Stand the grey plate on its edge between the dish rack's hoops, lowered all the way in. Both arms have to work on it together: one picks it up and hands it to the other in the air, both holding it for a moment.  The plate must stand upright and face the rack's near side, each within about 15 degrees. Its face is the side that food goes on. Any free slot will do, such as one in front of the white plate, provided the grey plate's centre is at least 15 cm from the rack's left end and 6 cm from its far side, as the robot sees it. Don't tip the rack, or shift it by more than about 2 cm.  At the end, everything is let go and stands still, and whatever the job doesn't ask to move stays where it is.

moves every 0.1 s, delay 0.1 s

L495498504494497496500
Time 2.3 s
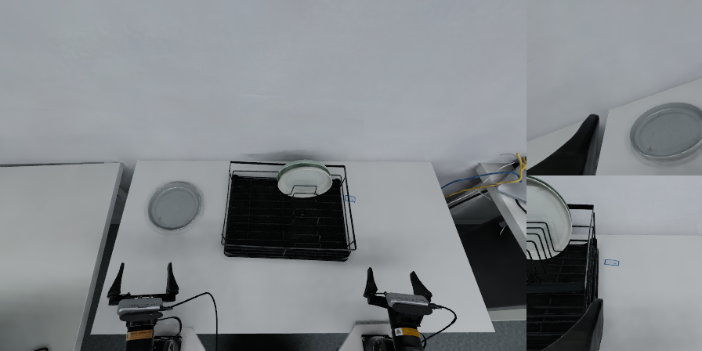C560 R591687280512525596599492490102 L432674280488500599589544510103

L489497509488494492500
L485495513483492488500
L484495516482491486500
L485498518482491485500
L486500519482491484500
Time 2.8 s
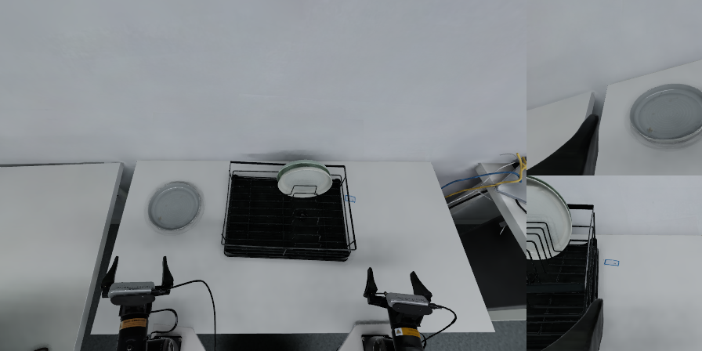C560 R591687280512525596599492490102 L427672285481524595593536510103

L486503520483490484500
L487505522483490484500
L487507523483490483500
L487509524483491483500
L488511525483491483500
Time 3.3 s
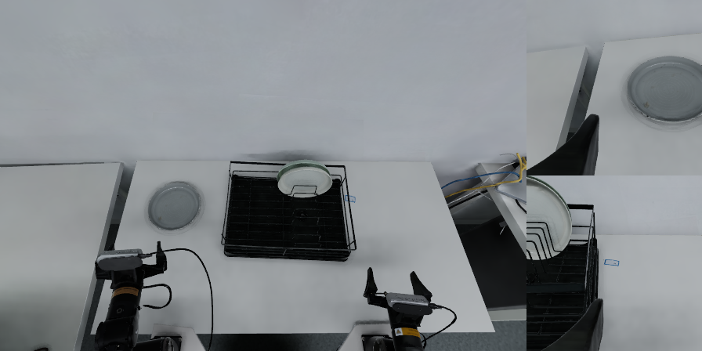C560 R591687280512525596599492490102 L422674293477551583597518516103

L489514526483493484500
L489517527483492484500
L489519527483492484500
L489522527484492483500
L490524527484492482500
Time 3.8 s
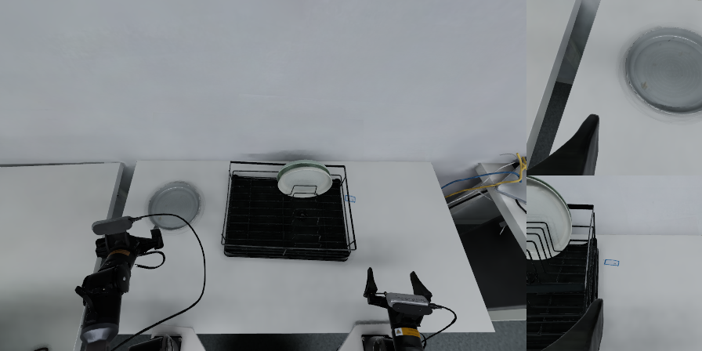C560 R591687280512525596599492490102 L417683306484577561597501525103

L491524525486493482500
L492523522488494484500
L494520518490495487500
L496517514492496490500
L497513512494497492500
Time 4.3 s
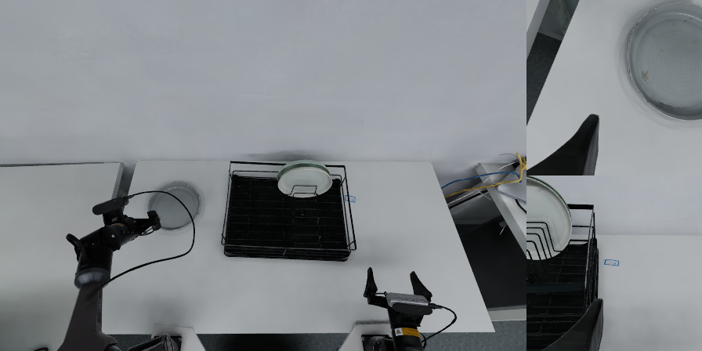C560 R591687280512525596599492490102 L414691313494588548594488533103

L498511509495497493500
L498509508496498493500
L498507507497498494500
L498507506497498495500
L499506506497498495500
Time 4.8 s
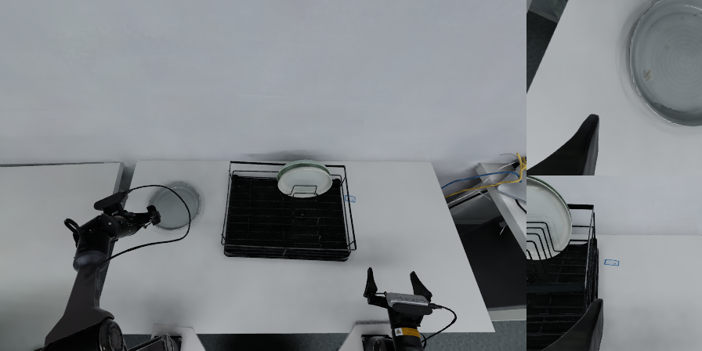C560 R591687280512525596599492490102 L413695316499590543592483537103

L499507506497498495500
L499504505498499496500
L500502503499499497500
L500500502
hold
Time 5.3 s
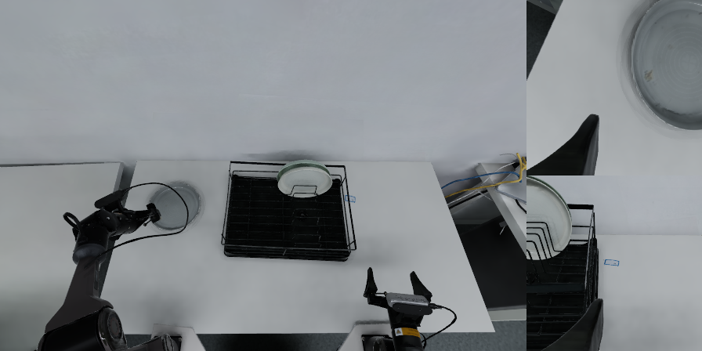C560 R591687280512525596599492490102 L413696317502592540590481538103

hold
hold
hold
hold
hold
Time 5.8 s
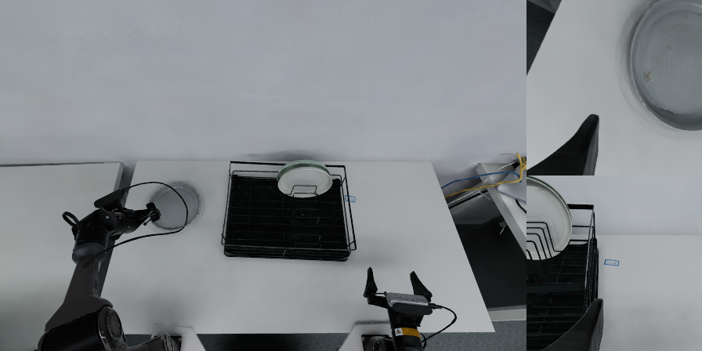C560 R591687280512525596599492490102 L413696317503592540590480539103

hold
L497510504496498495460
L493519508492496489460
L492528511489495485460
L493532512488494483469
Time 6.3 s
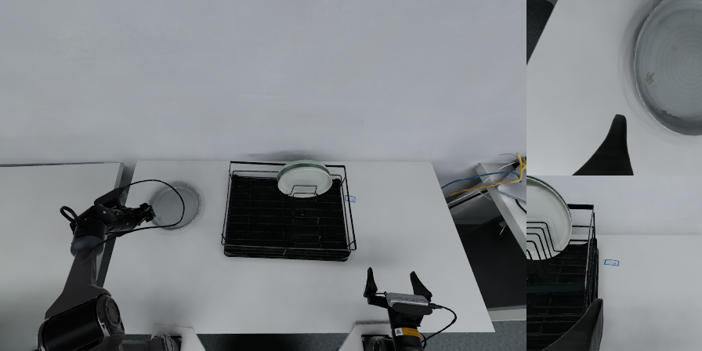C560 R591687280512525596599492490102 L410701320510594534586475544057

L495535512488495484477
L497534511489495485489
L499528509492496488500
L501523507494496492494
L502518505496497494494
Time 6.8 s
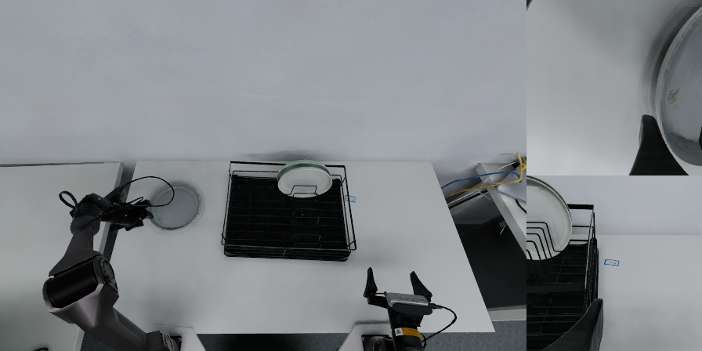C560 R591687280512525596599492490102 L408715325526594522578466552032

L502515505497498496500
L503513504497498496500
L503510502498498497500
L503508502499498498494
L503507502499499499494
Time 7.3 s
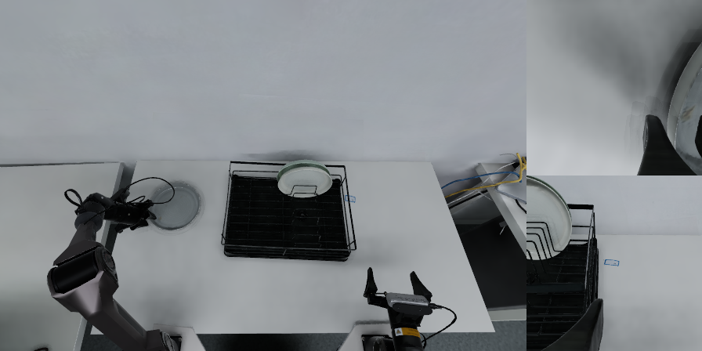C560 R591687280512525596599492490102 L409720326530594519576465555026

L503508502
L503508503
L503507503
L503505503
L502503502
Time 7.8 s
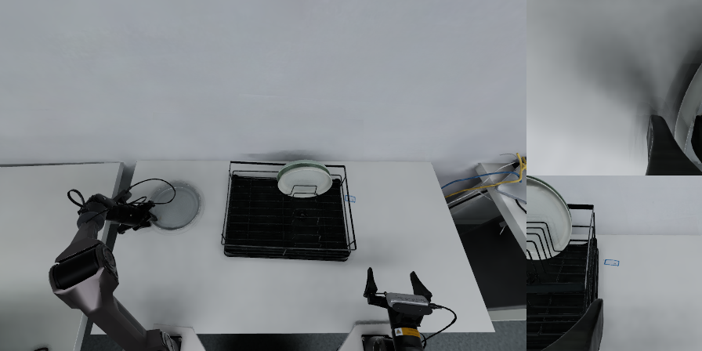C560 R591687280512525596599492490102 L409723327530593518575465556024

L502502501
L502502501
L502502501
L502502501
L502501501
L502502500
L501501499
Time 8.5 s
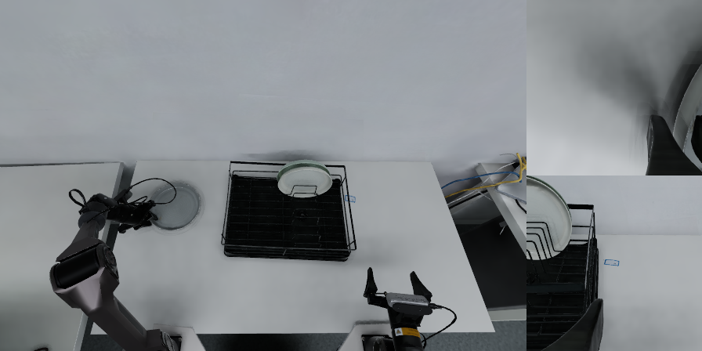C560 R591687280512525596599492490102 L409723327530593519575465555023

L501501498
L501501498
L501501499
L501501499
hold
L501501499499500499477
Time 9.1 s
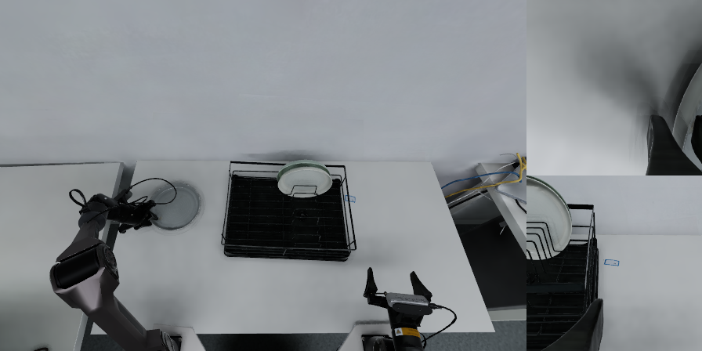C560 R591687280512525596599492490102 L409723327530593519575465556023

L501501499499500499477
L500500500500500500491
hold
L498499501
hold
L500484501505500502497
L500469502510501505497
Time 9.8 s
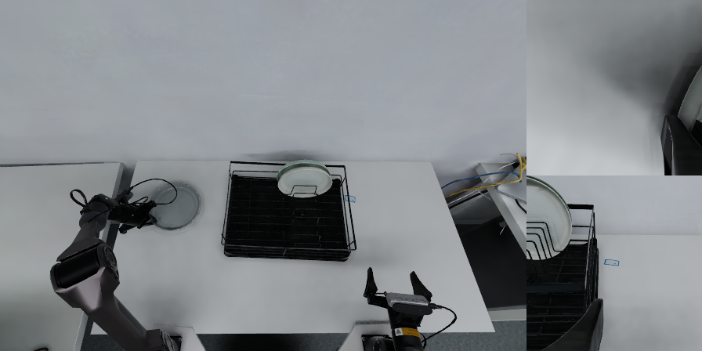C560 R591687280512525596599492490102 L410723327530593519575465556004

R500500500500500500495 L503457503515502508497
R500500500500500500495 L505449506518502510497
L505453508517502509497
R494483504497496497495 L510452508519502510497
R489465507495491493495 L514448508521502512497
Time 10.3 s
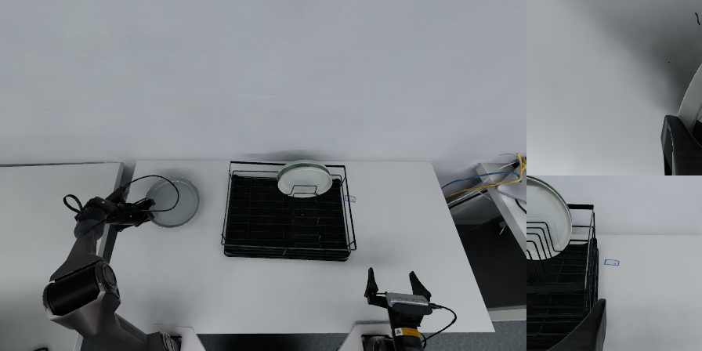C560 R591686280511526596599492491096 L413709326521592534579464549004

R484452513494487490492 L519444509523503513497
R483449516493486489494 L522443510524503514497
R483453520492486488493 L526445509524503513497
R482455522492486487495 L528447509524504513497
R481458526493486487492 L531449509524504512497
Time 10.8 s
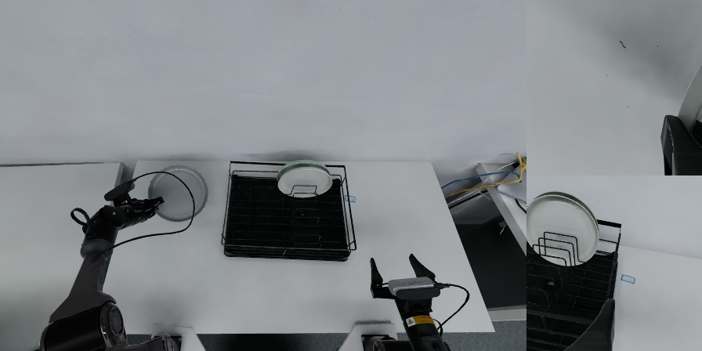C560 R583664287495535594597478513083 L425689328509580560589467531004

R479460528493485487494 L533451509525505511497
R477464531494485487492 L536454510525506510497
R474466533494484488495 L538455510525506509497
R473472532494485490493 L538459511524506508497
R474476531495486490495 L537461510523506507497
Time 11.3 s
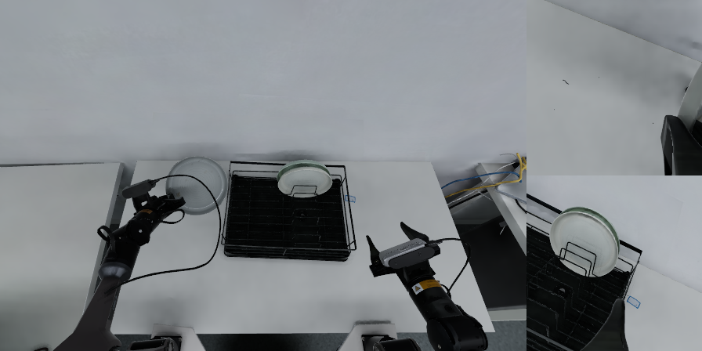C560 R574649298483543589587465533072 L440679330508563577595472514004

R478483525496488492500 L529466509519505505497
R477485525496489493494 L530468509519506504497
R475486526496488492494 L533468510520507504497
R477488524497489493500 L532469509519506503497
R475490524497489493495 L534470509519507503497
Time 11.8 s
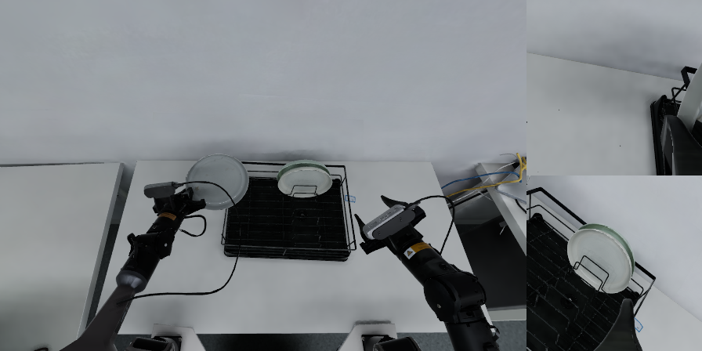C560 R564642310473550583575457550063 L456672333515546587597477495004

R472492526497488493495 L536471510519507504497
R473493524497489493500 L533475510518506503497
R472496524497489493494 L533478510517506503497
R470496524498488493495 L536479509518507502497
R472496522498489493500 L535480508517507502497
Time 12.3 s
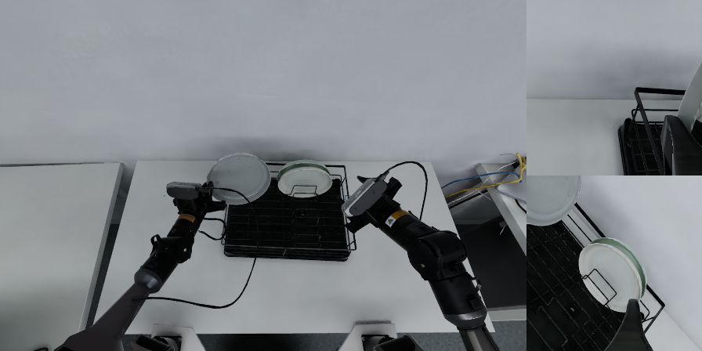C560 R553640319466555576563453562055 L470669335523533592597484481004

R470499522498489493495 L537480508518508502497
R470501521498489493495 L536480509518508501498
R471502520498490494500 L535481508517508501497
R480502513499493495500 L524480506514505499497
R483503510499494496494 L520479506513504498497
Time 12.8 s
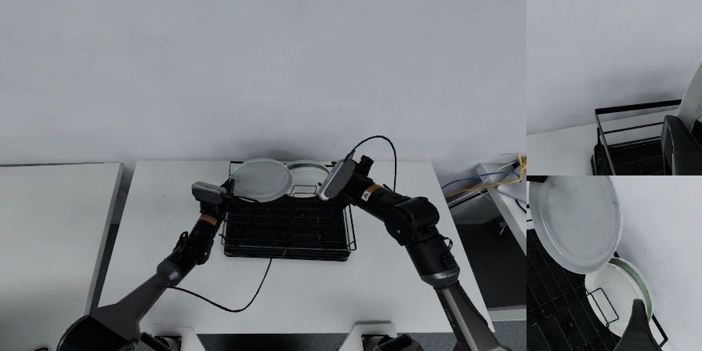C560 R542640328461560570549450571051 L484670337533521592594494468004

R485503509499495497494 L518477506512503498497
R486503509499495497500 L518477506512504498497
R487503508499495497500 L516478505512503498498
R489503507499496498500 L514479504511503497498
R490502506499496498500 L512479504510502497498
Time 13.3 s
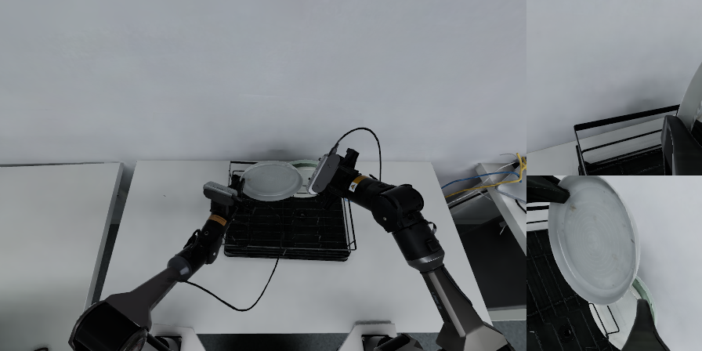C560 R537641331459562567543449574045 L491670339537515592593498463004

R491502505499497498500 L511478504510502497498
R491502505500497498500 L510478504509502497498
R491502505500497499500 L510478503509502497498
R493502504 L508478503509502497498
R496501503 L505479503508501497497
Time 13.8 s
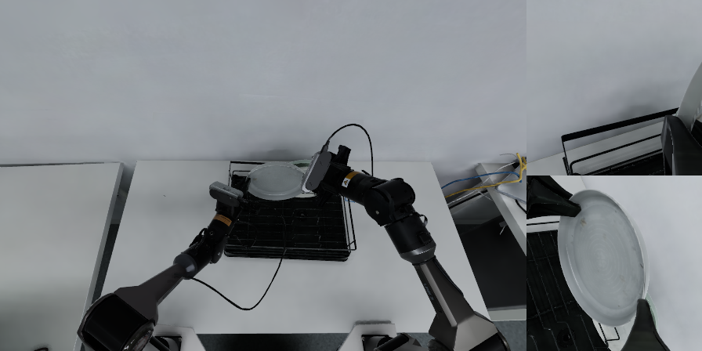C560 R534642332457563565539448576045 L494670339540511591592500460004

R497500502 L503479502507500496498
R498499502 L502479502506500496498
R498500502 L501478502506500496498
R498500502 L501479503506500496498
R499500502 L500482502505500497498
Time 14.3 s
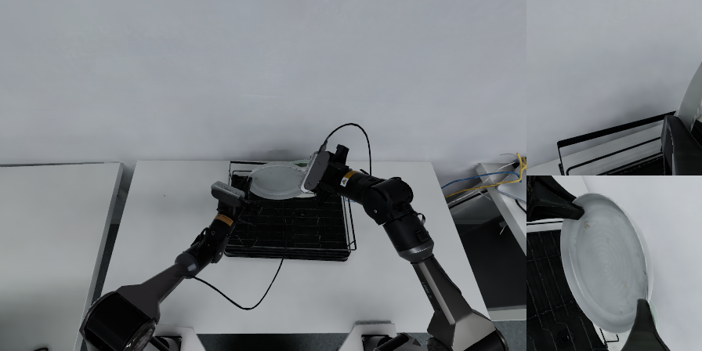C560 R533642333457563565538448576045 L495668340540508591591500459004

L500487501504500498498
L499492500
L499495500
L499497500
hold
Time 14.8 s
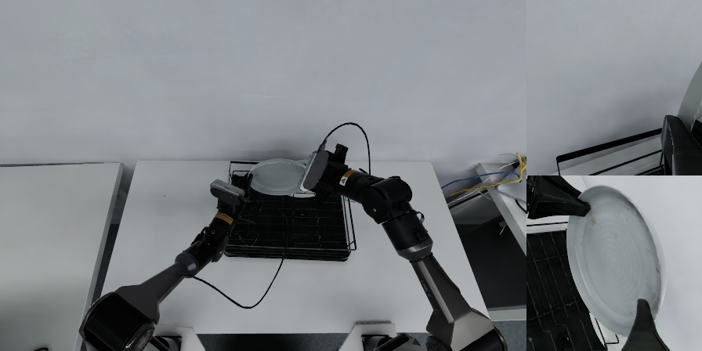C560 R533642333457563565538448576045 L495665340541505591591500459004

hold
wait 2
R497507505499500499500
R495514511
R493518515499500499491
R493516516500500500491
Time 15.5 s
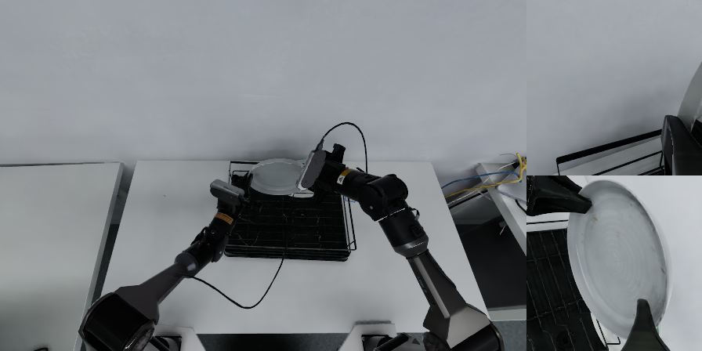C560 R532645335457565563538449577041 L495665340541505591591500459004

R494512514501500500495
R496506509
R496505507501500501494
R496504507501500501494
R495504507
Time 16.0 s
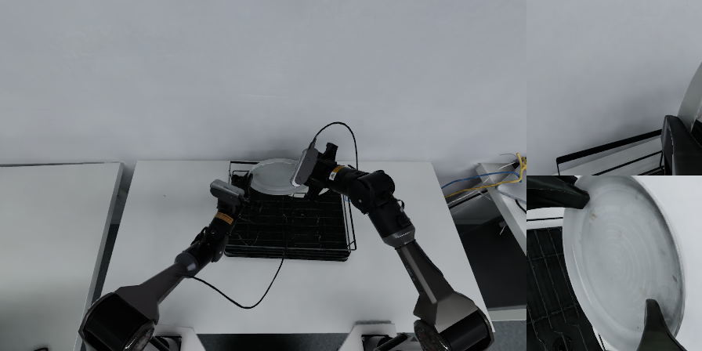C560 R530650339457565563537450578031 L495665340541505591591500459004

R496505508
R495503508
R495503507
R496500505
R497499504502500501469
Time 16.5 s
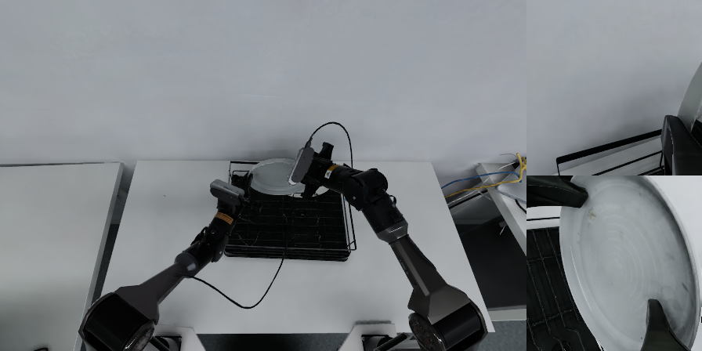C560 R529653341458566562537450578023 L495665340541505591591500459004

R498498502502500500469
R499497502502500500484
R499497502502500501489
R499497502502500501489
R499497502502500500489
R499498502
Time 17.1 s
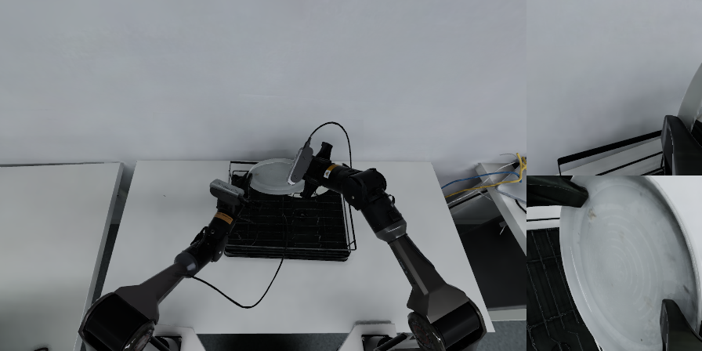C560 R528653341457565562537450578011 L495665340540504591591500459004

R500498501
R499498501
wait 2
L501501499
L502501499
L502501499
L502501499
L502501499
L502501499
L502501499
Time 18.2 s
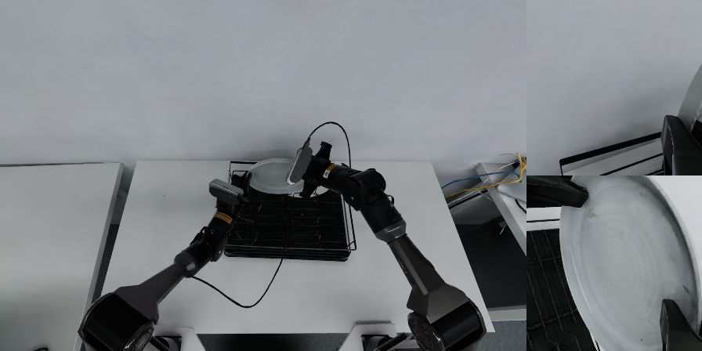C560 R528652341457565563537449578011 L495665340540504592592500460004

L502501499
L502501499500500500525
L502501499500500500525
L501501499500501500517
R501501498 L496503502
R501501498 L495504502
R501501498 L495503502
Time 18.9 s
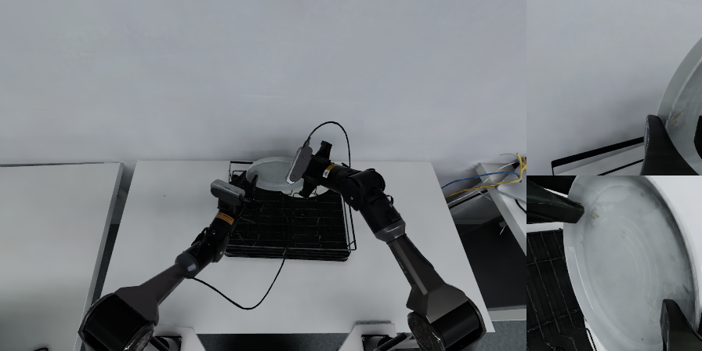C560 R528652342457564564538448577010 L496664340541503591591498459028

R501501498 L496503502
R501501498 L497503501
R501501498 L498503501
R500501498 L499503500
L499502500
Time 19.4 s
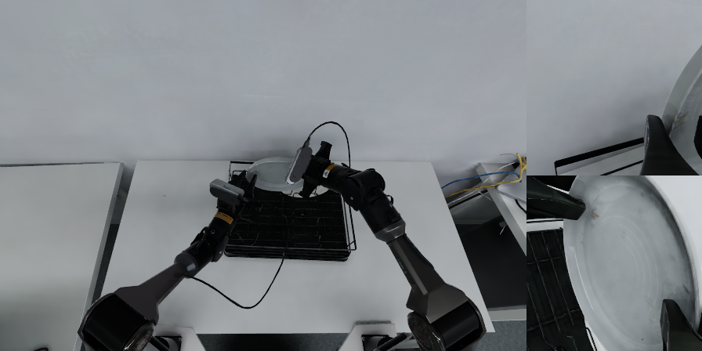C560 R528652342457564563537448577010 L496664340541503591591499459028

L500502500
hold
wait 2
L497502495498499502505
L495501489496499503505
L493500481495499504506
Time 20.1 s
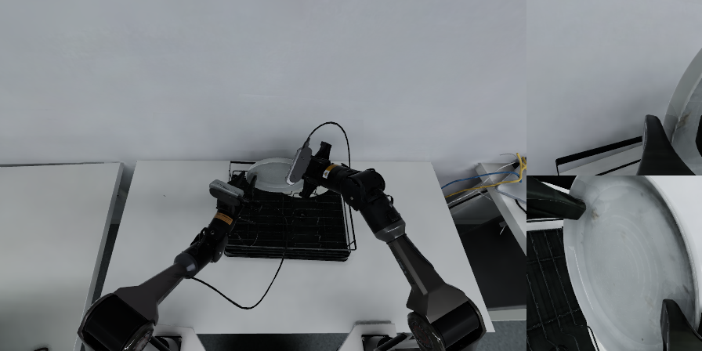C560 R528653342457565563537449577010 L494665339540505591591500460032

L493498474493499505500
R514498501499500495490 L496497466492501505525
R529497502498500490490 L498496461490503505524
R538497503498500486490 L502494461491505504534
R539498505498500486490 L505494464492506503523
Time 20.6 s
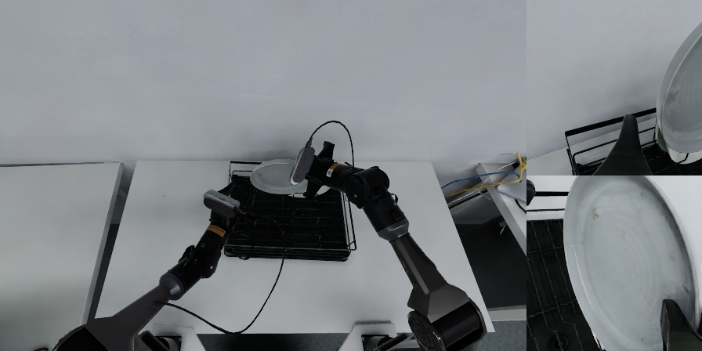C560 R534652341461569561532448579010 L492662326541516590591502458069

R534499505499500487490 L507495470493507502511
R522500504499501492490 L506498480495505501500
R517504504499501493490 L507498483496505500523
R515506504499501494490 L507497484497505500523
R515506504499500494490 L507496485497505500512
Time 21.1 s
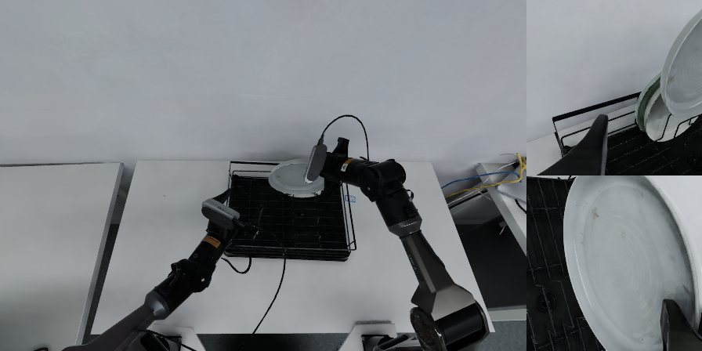C560 R543652342470574560526446580010 L494659317547521586588501452102

R514506504500500495490 L507497486497504500500
R513506504500501495490 L507497487497504500500
R512506504500501495490 L507497488497504500500
R513506504499501495490 L506496489498504500500
R513506503499501495490 L507495489498504500500
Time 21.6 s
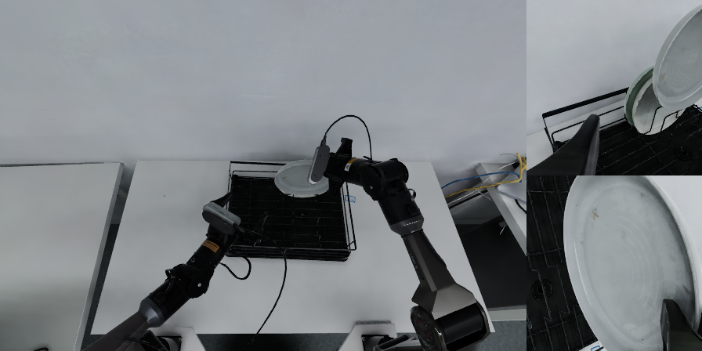C560 R546653342472575560523445580010 L495659314549523584586501449102

R511506503499501496490 L506495491498503499500
R508505503 L505496494499503499500
R506504503 L504496496
R505504503 L504495496
R505504502 L503496497
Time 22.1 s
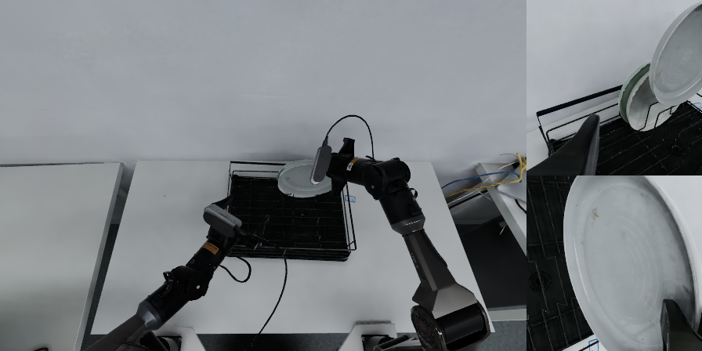C560 R547653342474576559522445580010 L496659313551524583585501448102

R505504502 L502496497
R504504502 L502497498
R503503502 L502497498
R501502501 L501498499
hold
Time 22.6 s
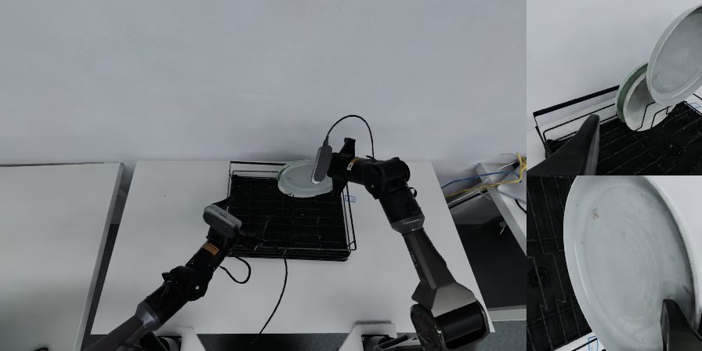C560 R549654343476577559522445581010 L496658312552524582585500447102

hold
hold
R500505499501500497490
R501510499501500494490
R500513499501500495490
R498510500
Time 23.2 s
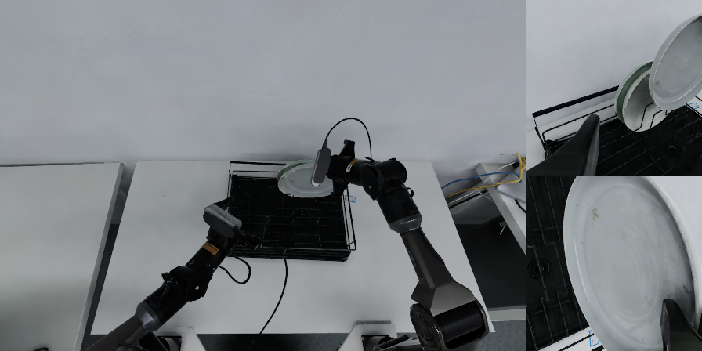C560 R551658343481579558519445581010 L496658312552524582585500447102

R496507500
R495505500503500502490
R495504497503499502490
R495504495503499502490
R495507495503499502490
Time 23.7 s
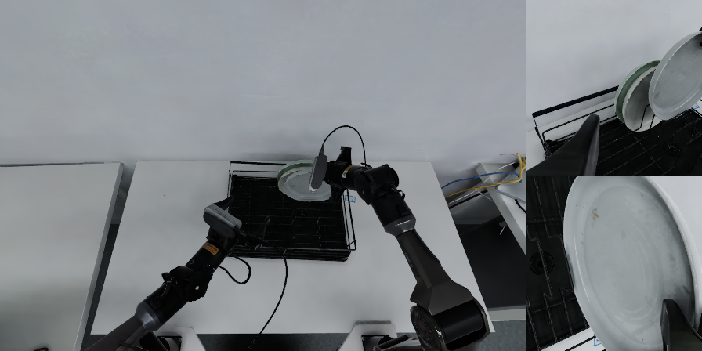C560 R551664342481579558518445581010 L496658312552524582584500447102

R495511497
R495521498
R495528500
R495519500
R495517501
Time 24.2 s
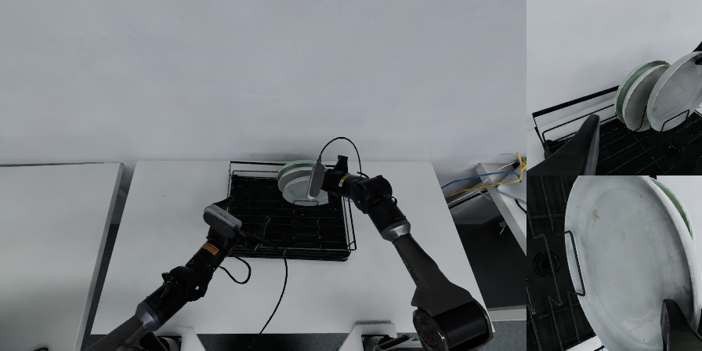C560 R551674342481579559518444581010 L496658312552524582584500447102

R496517501
R495518502501500501490
R495514502
R495512502
R495510502
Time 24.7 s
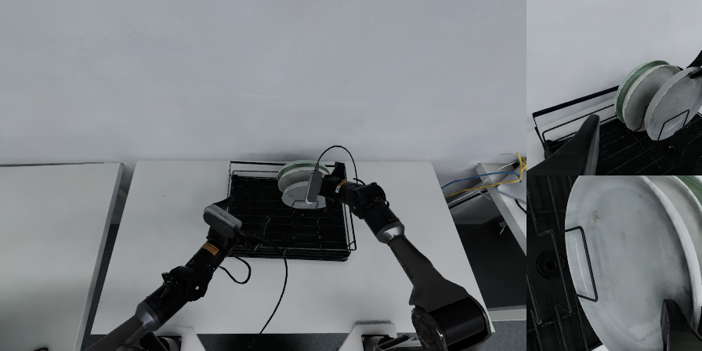C560 R551681342481579559518444581010 L496658312552524582584500447102

R495509502500500501490
R495508502
R496508501
R496508501
R496508501
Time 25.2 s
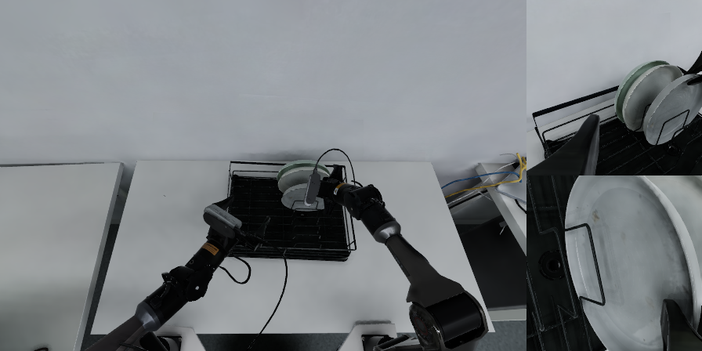C560 R551684342481579558518445581010 L496658312552524582584500447102

R496506501
R496503501
R496503500
R496503500
R496502500
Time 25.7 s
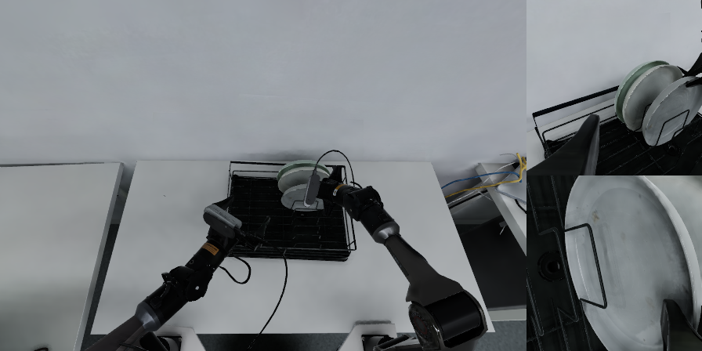C560 R551685342481579559519444581010 L496658312552524582584500447102

R496502499
R497503499
R498502500
R499502500
R499502499
